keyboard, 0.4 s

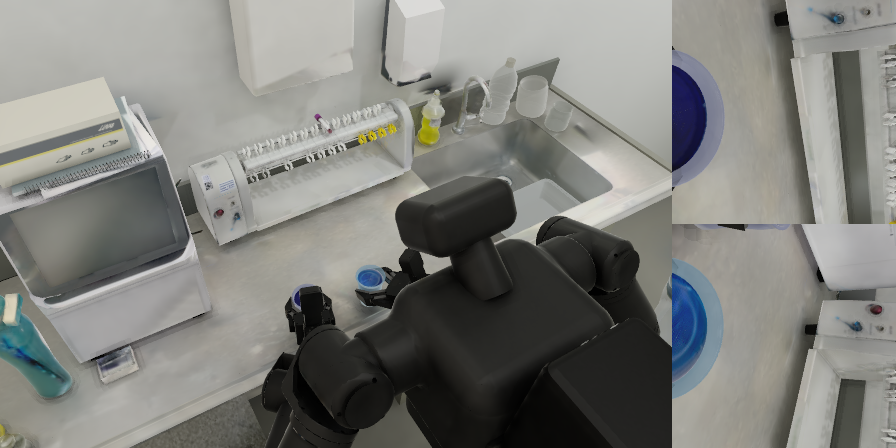R 74 1030 767, -80 35 49, 52 0 85, 62. L -67 1026 716, -17 34 92, 98 0 18, 62. Camera 1100, 0 73 68, 100 0 0

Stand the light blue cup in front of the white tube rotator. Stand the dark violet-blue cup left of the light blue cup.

R> r8 x10 L> a1 r7 x9
